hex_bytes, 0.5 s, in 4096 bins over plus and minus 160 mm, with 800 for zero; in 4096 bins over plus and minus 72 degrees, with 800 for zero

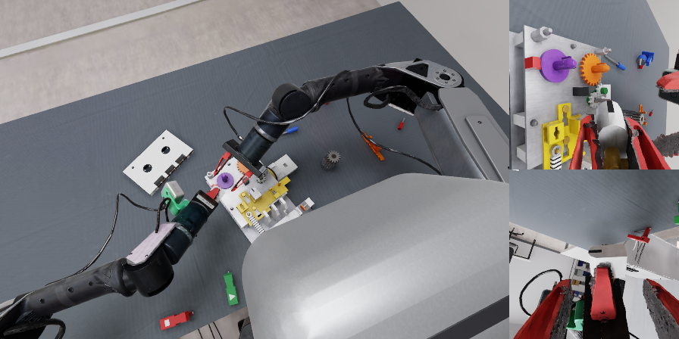R -70 557 197, -60 61 -52, 76 23 -61, 48. L -98 579 173, 33 57 75, 52 -78 35, 18. Camera 773, 0 93 38, 100 0 0

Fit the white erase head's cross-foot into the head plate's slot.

7F581F9977FA7F77E684F800800800800800800FFF
